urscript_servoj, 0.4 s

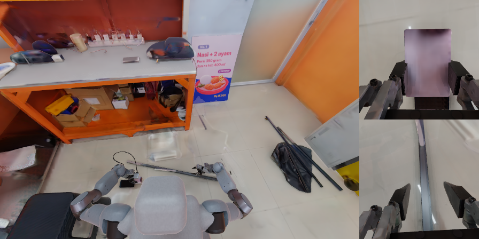R joints -50 47 -3 67 7 7 -58, 416 -215 112, 17 69 -70, 97 -24 0, 51. L joints 38 -34 28 -73 4 1 54, 368 324 69, -1 -31 -95, -100 3 0, 43. Camera -50 -43 1510, 63 -4 -78, -5 -100 2
servoj([-0.8721, 0.8135, -0.0468, 1.1714, 0.1287, 0.1186, -1.0140]) # right
rq_move(127) # right
servoj([0.6632, -0.5931, 0.4890, -1.2669, 0.0624, 0.0111, 0.9386]) # left
rq_move(147) # left

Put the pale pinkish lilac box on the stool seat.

rq_move(128) # right
servoj([0.6565, -0.5192, 0.4684, -1.3752, 0.0273, 0.0554, 0.9774]) # left
rq_move(255) # left
